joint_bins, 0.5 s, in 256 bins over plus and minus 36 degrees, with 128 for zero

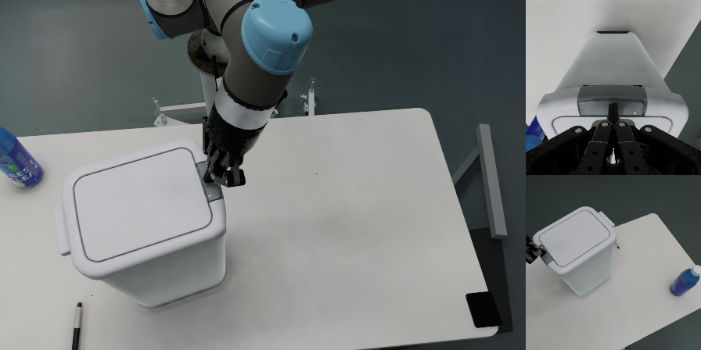R joints 134 -103 -74 -94 70 -87, 572 248 345, 23 -26 -94, 75 66 0, 0. Camera 849 441 979, -43 -16 -89, -37 93 1

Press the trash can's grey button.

128 128 126 131 128 128 0
